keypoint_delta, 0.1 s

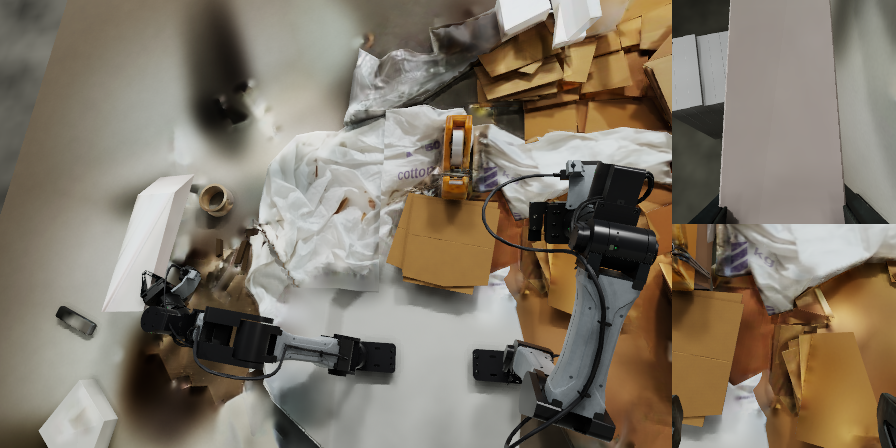R 238 790 244, 3 88 47, 100 0 -7, 98. L -706 943 197, -70 15 70, 1 98 -19, 42. Camera 1122, -22 93 30, 97 23 0

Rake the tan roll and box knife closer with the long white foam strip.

R500500500 L502502503500460508501543492
